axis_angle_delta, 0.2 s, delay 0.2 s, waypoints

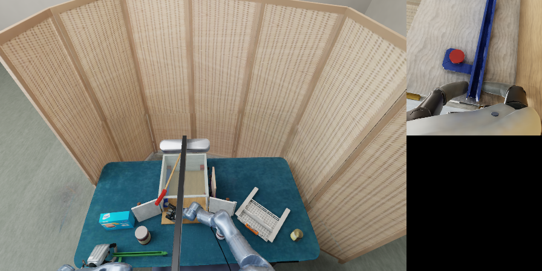R 453 182 73, 58 81 7, 17 -3 -98, 16, tips 8 105 109, -1 119 141, -13 85 74, -31 81 76, -47 82 64. L 180 416 49, 11 -51 -85, 99 5 10, 15, tips -14 94 109, 3 110 143, 13 71 73, 29 75 69, 47 77 66. Camera -111 -37 1283, 69 -1 -73, 0 -100 1

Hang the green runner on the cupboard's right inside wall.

right rotation: -0.44 0.89 0.11 0.5; gripper: 0.0; thumb: 0.0 0.0 0.0; index: 0.0 -0.1 0.0
left position: 0.2 -0.2 0.5; rotation: -0.39 -0.83 -0.40 0.6; gripper: 0.0; index: 0.0 0.0 0.0; little: 0.0 0.0 0.0
